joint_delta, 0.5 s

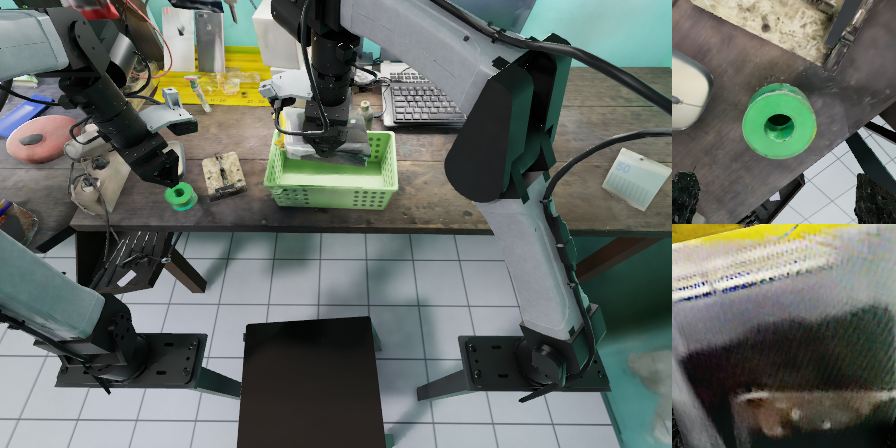R joints 42 136 140 -87 0 -44, 356 14 145, 10 8 -99, 99 -7 9, 86. L joints 2 96 72 -63 4 47, 307 314 98, 5 -6 -100, -71 -71 1, 76. Camera -79 -7 551, 52 1 -86, 1 -100 0

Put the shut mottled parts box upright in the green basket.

R501536497505500501459 L501513446577499500500
